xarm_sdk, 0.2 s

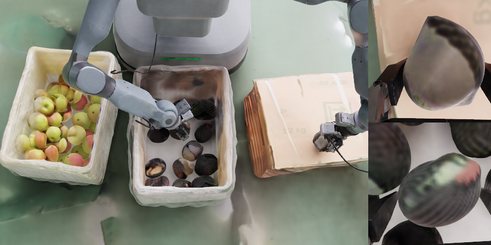R 285 2 56, -13 20 -97, 82 57 0, 94. L 384 537 224, 4 -33 -94, -100 0 -4, 70. Camera 933 -4 1924, -34 1 -94, -2 100 2
right.set_servo_cartesian([284.8, 2.3, 56.5, 179.7, -13.9, 124.7])
right.set_gripper_position(784)
left.set_servo_cartesian([383.9, 537.0, 224.1, -177.7, -19.4, -90.8])
left.set_gripper_position(583)

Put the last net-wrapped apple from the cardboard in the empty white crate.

right.set_servo_cartesian([284.8, 2.3, 56.5, 179.8, -14.0, 124.8])
right.set_gripper_position(782)
left.set_servo_cartesian([382.8, 536.9, 224.0, -177.7, -19.4, -90.8])
left.set_gripper_position(236)
